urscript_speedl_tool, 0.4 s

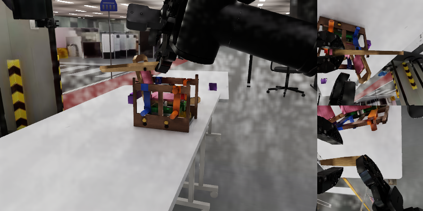R -9 49 829, -41 73 -54, -30 -67 -68, 51. L 6 91 763, -27 56 79, 7 -80 59, 11. Camera 318, 0 27 96, 100 0 0

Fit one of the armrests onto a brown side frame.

speedl(in_tool([0.012, 0.021, 0.010, 0.11, 0.09, -0.10]), a=5) # right
rq_move(118) # right
speedl(in_tool([-0.012, 0.013, -0.002, -0.05, 0.00, -0.02]), a=5) # left
rq_move(255) # left
